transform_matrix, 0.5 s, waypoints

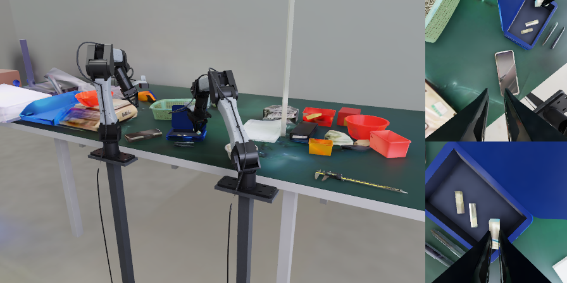R 365 101 47, 16 28 -95, 89 -45 2, 14. L 269 390 165, 27 -24 -93, -64 -77 1, 28. Camera -938 -675 559, 83 44 -36, 46 -89 -1
right matrix: 0.422 0.892 0.163 0.365 0.848 -0.452 0.276 0.101 0.320 0.022 -0.947 0.047; gripper: 0.014
left matrix: 0.719 -0.640 0.270 0.269 -0.592 -0.768 -0.243 0.390 0.363 0.015 -0.932 0.165; gripper: 0.028

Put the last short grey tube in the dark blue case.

right matrix: 0.399 0.907 0.131 0.354 0.859 -0.420 0.294 0.108 0.321 -0.005 -0.947 0.026; gripper: 0.000
left matrix: 0.719 -0.640 0.271 0.269 -0.593 -0.768 -0.241 0.390 0.363 0.013 -0.932 0.164
